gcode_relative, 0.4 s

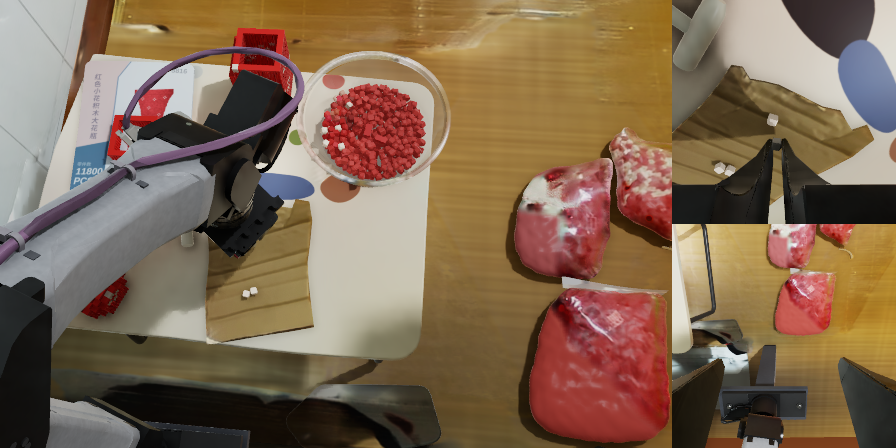R 273 -273 323, 47 0 -88, 1 -100 1, 87. L 257 146 31, 18 20 -96, 79 -62 2, 6. Camera 50 -4 737, 30 7 -95, 8 -100 -4

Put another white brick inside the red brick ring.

T1 G91 G1 X0.0 Y0.0 Z0.0 A0.0 B0.0 C0.0 S87.0
T2 G91 G1 X46.6 Y54.2 Z26.8 A1.1 B0.8 C-15.8 S0.8
